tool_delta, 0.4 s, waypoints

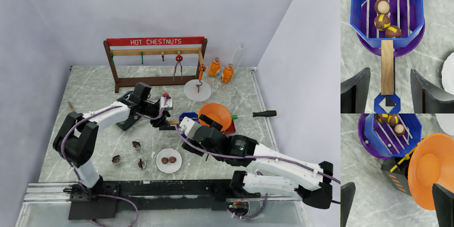R 148 744 362, -31 62 72, 50 -55 68, 88. L 17 824 468, 88 48 1, 1 0 -100, 46. Camera 953, 3 85 52, 100 -3 0

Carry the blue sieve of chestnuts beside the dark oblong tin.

R499500500500499499501 L484494548502500499499
